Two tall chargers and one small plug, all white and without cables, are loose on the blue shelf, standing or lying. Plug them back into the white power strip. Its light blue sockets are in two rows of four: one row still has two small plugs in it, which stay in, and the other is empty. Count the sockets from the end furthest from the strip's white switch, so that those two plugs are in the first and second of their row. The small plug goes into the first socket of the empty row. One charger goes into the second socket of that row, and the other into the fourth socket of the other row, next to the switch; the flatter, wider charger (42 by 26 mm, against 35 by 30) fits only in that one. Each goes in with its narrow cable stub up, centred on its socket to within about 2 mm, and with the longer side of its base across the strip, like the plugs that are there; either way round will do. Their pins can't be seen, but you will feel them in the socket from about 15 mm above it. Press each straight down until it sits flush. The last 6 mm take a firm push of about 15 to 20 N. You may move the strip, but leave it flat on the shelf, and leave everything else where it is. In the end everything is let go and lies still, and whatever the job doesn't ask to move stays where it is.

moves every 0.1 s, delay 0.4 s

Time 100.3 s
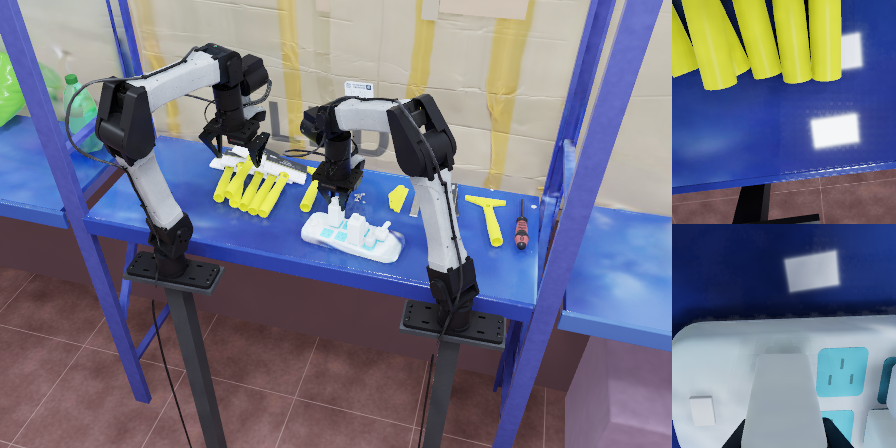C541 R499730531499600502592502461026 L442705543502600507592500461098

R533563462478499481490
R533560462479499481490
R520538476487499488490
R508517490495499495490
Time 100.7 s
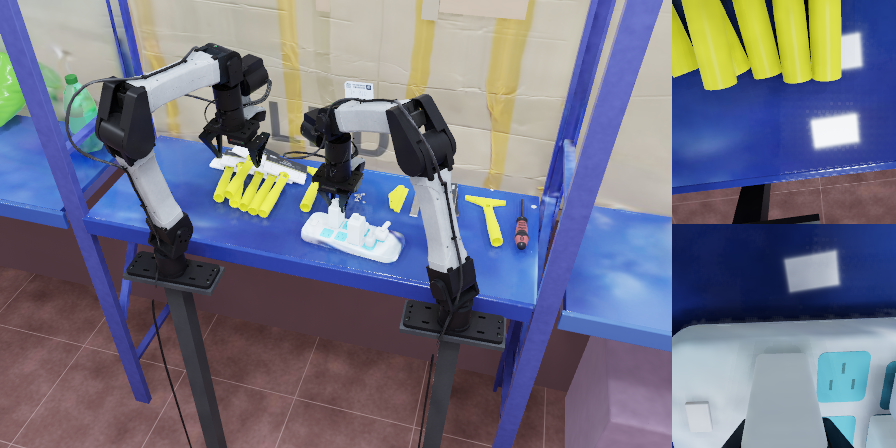C541 R499732530499600502592502461026 L442705543502600507592500461098

R503504496499499499490
R499498500501499501490
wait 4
R500500499501499501517
R500500499501499501517
R500500499501499501514
hold
hold
R501499498
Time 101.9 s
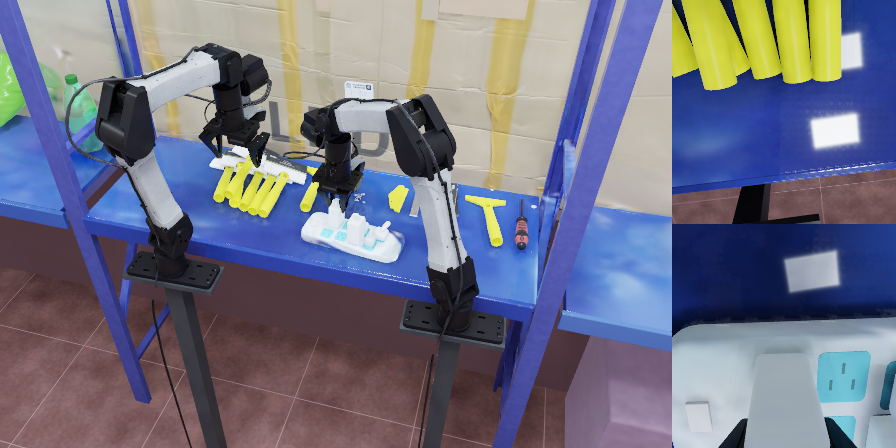C541 R499732531499600502592502461041 L442705543502600507592500461098

R502480499501500501500
R502459500503500503500
R513445498504499503500
R524438495504499502500
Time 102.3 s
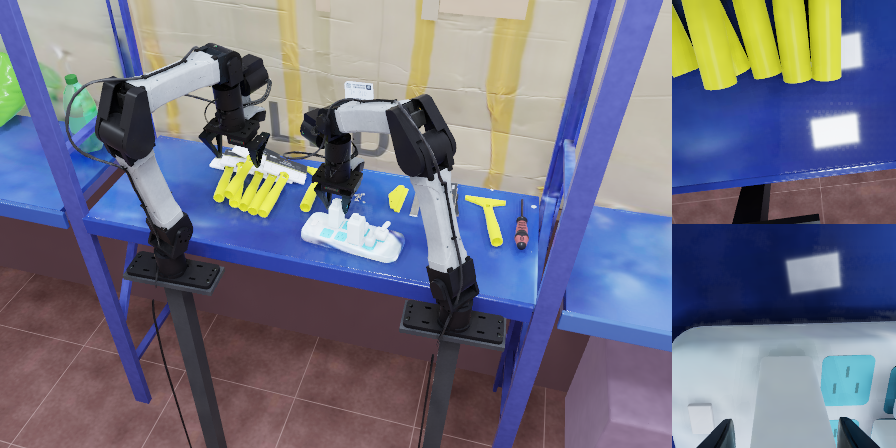C541 R499732531498600503592503462041 L442705543502600507592500461098

R547448483501499499540
R565460475498500496540
R575471470498500494539
R577476468498499494518
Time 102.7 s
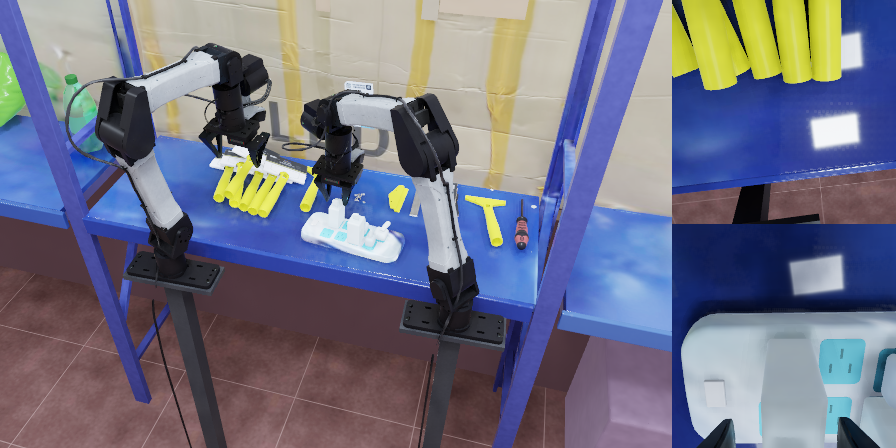C541 R500721531496600506593506464041 L442705543502600507592500461098

R575480470499498494510
R574482472500497495500
R574487473500497495500
R572489473500496495500
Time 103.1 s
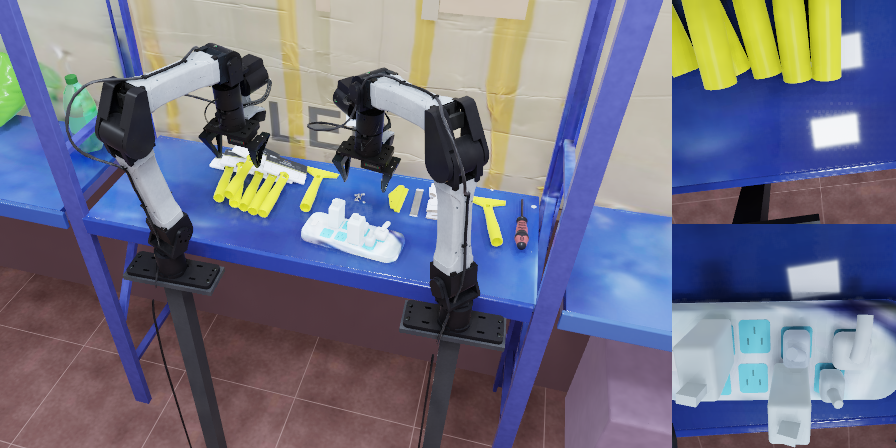C541 R523708523497600507592505461097 L442705543502600507592500461098

R563492475500495495500
R553494478499494495500
R537497483499493496500
R527499487499494497500
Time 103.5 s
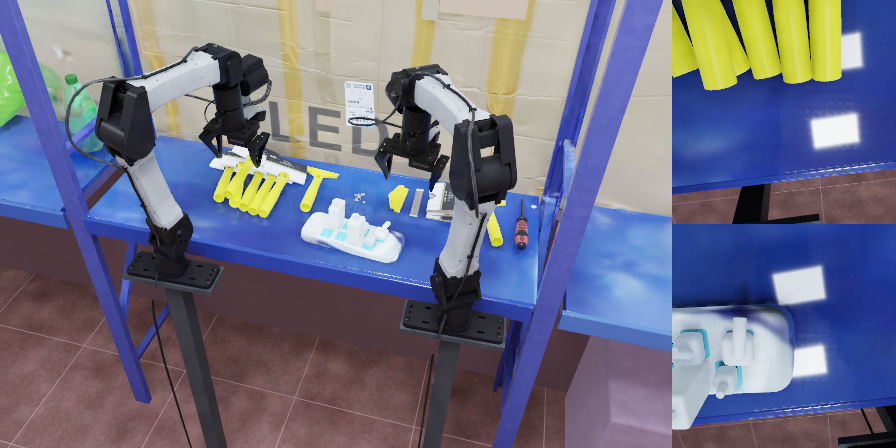C541 R544703517500600509591504459097 L442705543502600507592500461098

R513504496498496498500
R505507504
R501507505
R501506504
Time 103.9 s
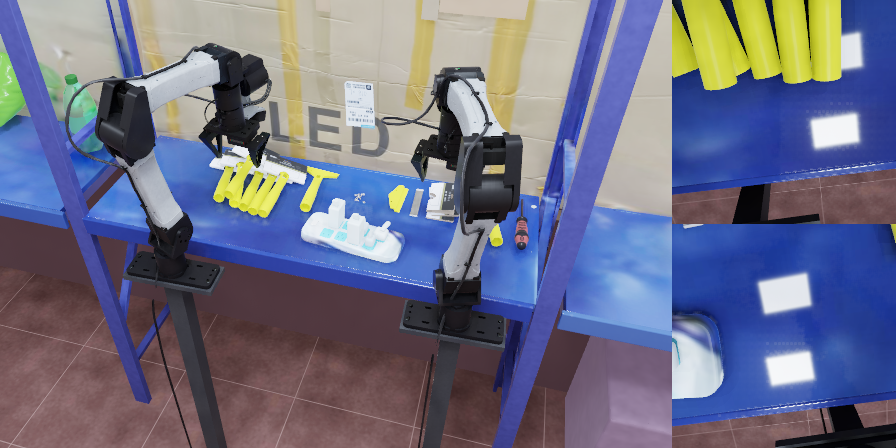C541 R559701512502599510592502461097 L442705543502600507592500461098

R502504503
R502503502
R502503501
R501503501
